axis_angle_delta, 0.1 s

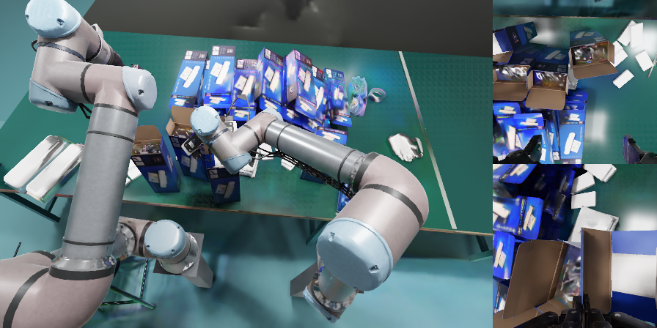R 370 214 439, 45 11 -89, -86 -22 -46, 4. L 370 434 688, 46 4 -89, -1 100 3, 87. Camera -194 46 1226, 51 3 -86, 9 -100 2

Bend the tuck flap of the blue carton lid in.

right position: -0.1 0.1 0.2; rotation: 0.51 -0.86 -0.08 0.3; gripper: 0.4
